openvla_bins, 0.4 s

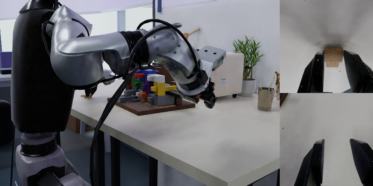R 142 19 635, 42 45 79, 74 34 -58, 34. L -199 2 1140, -22 93 29, -43 18 -89, 25. Camera 236, 0 -98 -19

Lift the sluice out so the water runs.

128 128 128 128 128 128 105 128 128 128 128 128 128 40
